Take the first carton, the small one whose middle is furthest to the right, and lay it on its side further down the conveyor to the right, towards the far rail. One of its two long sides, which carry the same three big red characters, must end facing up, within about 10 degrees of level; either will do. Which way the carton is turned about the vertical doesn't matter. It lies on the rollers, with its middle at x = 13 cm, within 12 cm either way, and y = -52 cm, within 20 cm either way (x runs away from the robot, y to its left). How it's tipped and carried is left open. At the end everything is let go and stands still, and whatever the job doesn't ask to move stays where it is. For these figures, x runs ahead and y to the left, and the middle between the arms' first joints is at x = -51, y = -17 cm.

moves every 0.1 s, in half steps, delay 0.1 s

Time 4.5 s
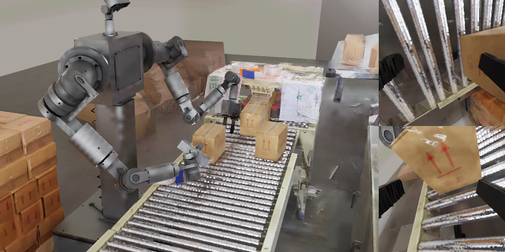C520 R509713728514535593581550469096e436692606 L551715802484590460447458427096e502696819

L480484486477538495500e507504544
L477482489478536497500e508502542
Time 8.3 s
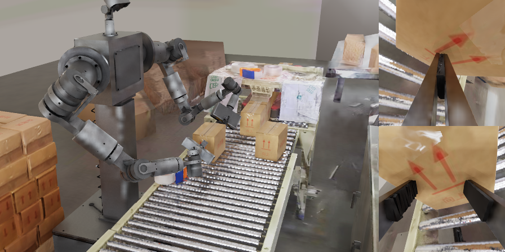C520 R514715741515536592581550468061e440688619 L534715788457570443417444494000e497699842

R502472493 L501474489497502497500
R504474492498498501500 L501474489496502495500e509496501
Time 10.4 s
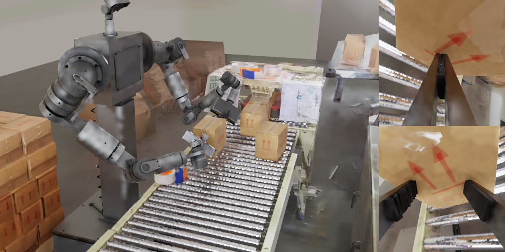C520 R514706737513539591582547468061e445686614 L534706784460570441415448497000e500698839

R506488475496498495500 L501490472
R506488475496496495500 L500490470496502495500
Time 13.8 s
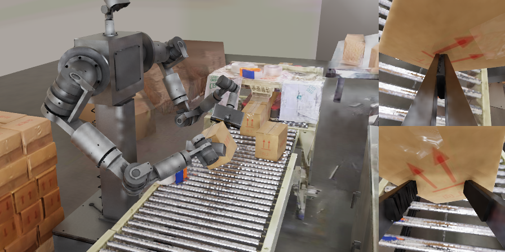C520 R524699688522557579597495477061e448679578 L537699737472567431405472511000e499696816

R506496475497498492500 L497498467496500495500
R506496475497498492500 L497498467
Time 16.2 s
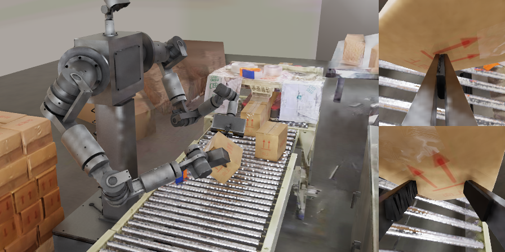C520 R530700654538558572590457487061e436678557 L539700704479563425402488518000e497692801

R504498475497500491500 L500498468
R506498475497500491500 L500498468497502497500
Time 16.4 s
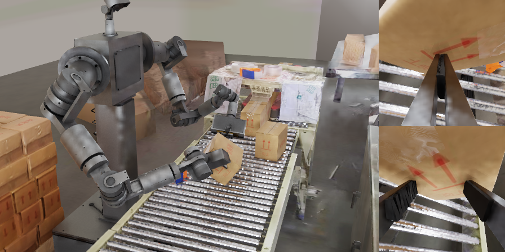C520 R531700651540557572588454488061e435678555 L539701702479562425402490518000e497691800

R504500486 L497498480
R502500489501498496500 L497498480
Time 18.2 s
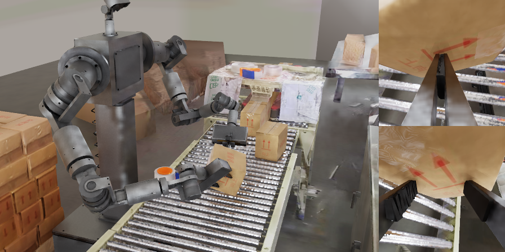C520 R535703629551551569574433495061e423678546 L540703680483559421402502522000e500687794

R504502482500500494500 L499500473497500499500
R502502480498500494500 L499498473497502497500
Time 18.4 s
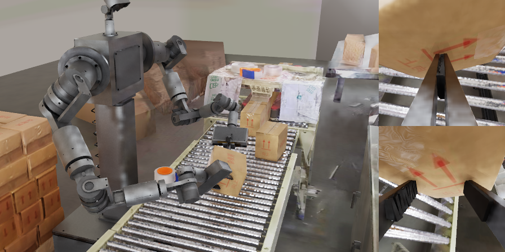C520 R536703626553550569572431495061e421678545 L541703677484558420402503522000e501686792

R503502478499498492500 L498502471497502497500e513492495
R504502475499498492500 L498500469497500497500e513492495
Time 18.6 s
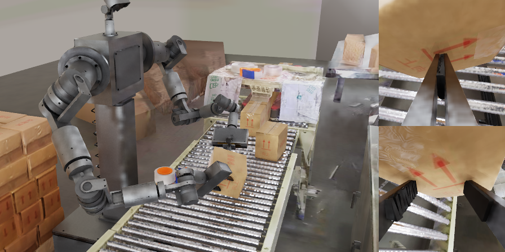C520 R536704623554549568570429496061e420678544 L541703675484557420403504522000e501686792

R503504478499500492500 L499502473499500496500
R504504480499500492500 L499500473497502497500
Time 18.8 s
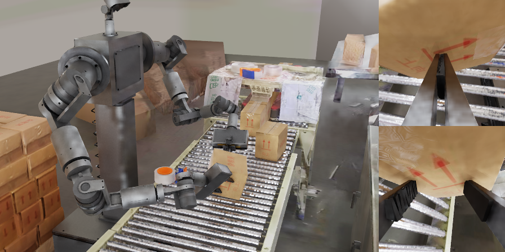C520 R537704620556547568567426496061e418678544 L541704671485557419403506522000e502685791

R503504478498498494500 L500502470
R505504477499498492500 L500502470497502497500
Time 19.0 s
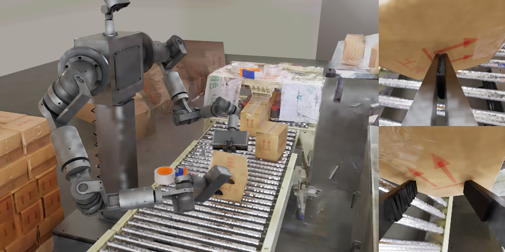C520 R537705617557546568565424497061e417678544 L541705668485556419403507523000e502684790

R505502483500500494500 L498500477
R503504484499500496500 L498502477499500498500
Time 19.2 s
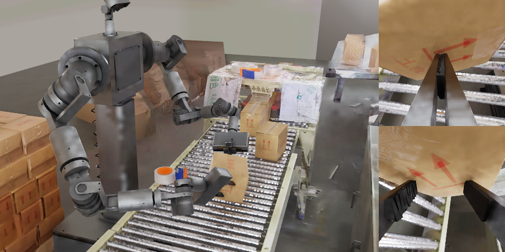C520 R538705615558545568563423498061e416678543 L541705666485556418403508524000e503683789

R503504478500500494500 L498502471497500497500e514490497
R502504480500500494500 L497502473e516490499
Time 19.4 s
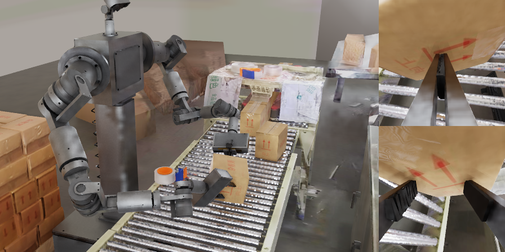C520 R538706613559544568562421498061e416679543 L541706664485556418403509524000e503682788

R502506482500498494500 L500506477499502496500
R505506479499498492500 L501502472
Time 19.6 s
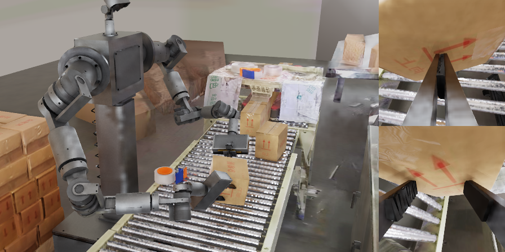C520 R539706610560543568560420498061e414679543 L541706662486555418403511524000e505681788

R502502487 L500500481
R502502489501500496500 L500500481497500497500
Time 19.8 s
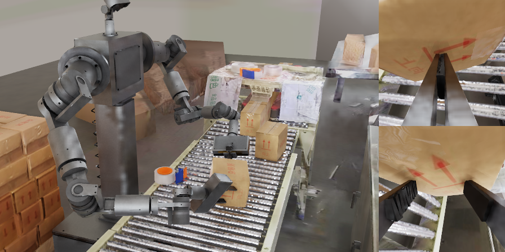C520 R539707608561542568558418499061e414679543 L541707659486555418404511524000e505680786

R504506482500500494500 L500504475
R502508480499500496500 L498506475497502499500e513488494
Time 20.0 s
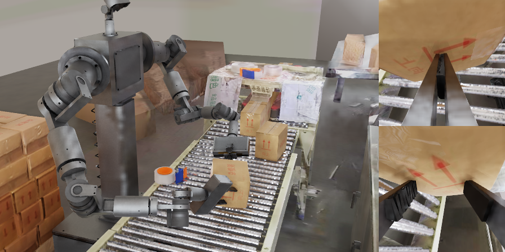C520 R540708606561541567556417499061e413680543 L542708657487554417404513524000e505680786

R504506482501498496500 L498504475497502497500e515488495
R504508482500498494500 L502508476
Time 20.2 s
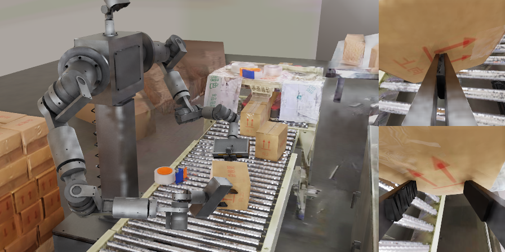C520 R540709603562540568554416500061e413680544 L541709654487554417404515525000e506678784

R502508482 L500506477497500497500
R503508484501500496500 L498506477
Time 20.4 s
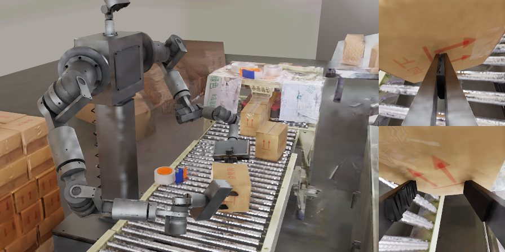C520 R540710600563539567553415500061e412680544 L542710652487553416404516524000e507677783

R503510484 L498508477497502499500
R503514484499500498500 L499510479
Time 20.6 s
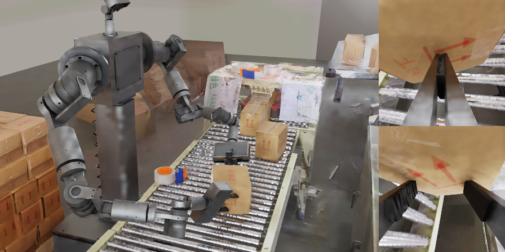C520 R541711599563538567551414500061e412681544 L542711650487553416404516525000e506676782

R504514486499498496500 L500510481499500496500e513486494
R501516491 L500514483e511490496
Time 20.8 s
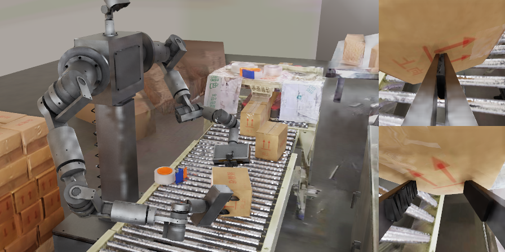C520 R541713597564538567550414501061e412681545 L541712648487552416405517525000e507675780

R501518496 L502520489
R501518497 L500516494
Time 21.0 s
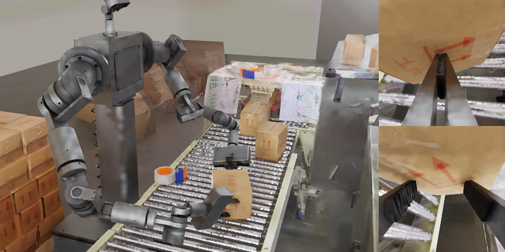C520 R541715595564538567550413501062e413681546 L542715647488552416405518525000e508674780

R501516502 L499514498
R499512504 L497510499
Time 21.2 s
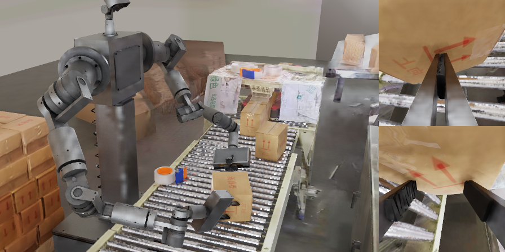C520 R542717595564538567550413501062e413682546 L542717647488552416405518525000e508673779

R499508503 L498506501
R500506500 L498504501
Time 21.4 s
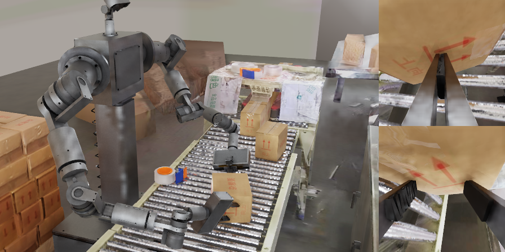C520 R541718595564538567550413501062e413682547 L542718647488552416405518525000e508674779

R499506498 L499504503e512500511
R501504496 L500504506e513502514
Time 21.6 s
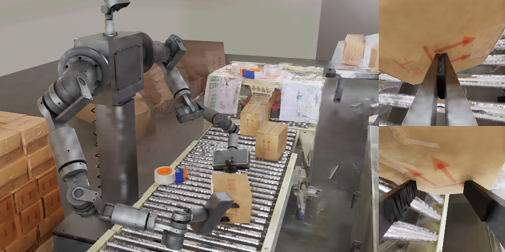C520 R541719595563538568550413501062e413683547 L541718647488552416405518525000e508674780

R500502494 L501504508
R502498487 L500498513
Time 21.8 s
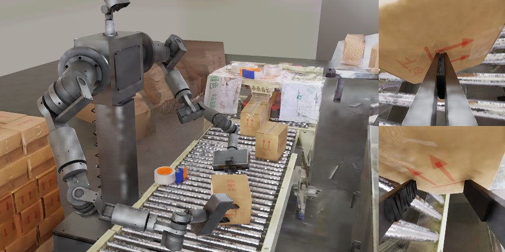C520 R541719594563537568550413501062e413683547 L541719647488552415405518525000e509674782

R501496478e501502504 L501496521
R497490480500502500534e496502501 L502492523500500500540
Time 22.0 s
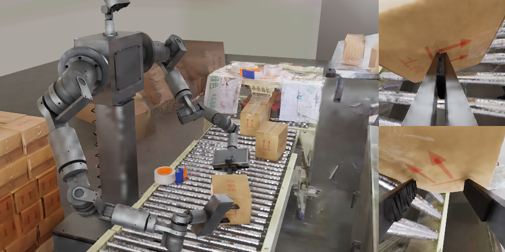C520 R541719593563537568550413501062e413682547 L541718649488552415405519525000e509675783

R492484484500502500534 L502488523500500500540
R490484484500500500508 L502486523500500500540
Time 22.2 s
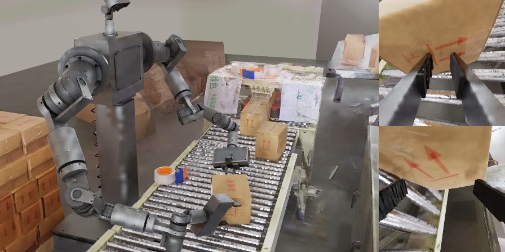C520 R541718591564537568550413501092e413683547 L542717651488552415405519525031e509677786

R492484484 L502486523500500500540
R492484482 L502486523500500500539
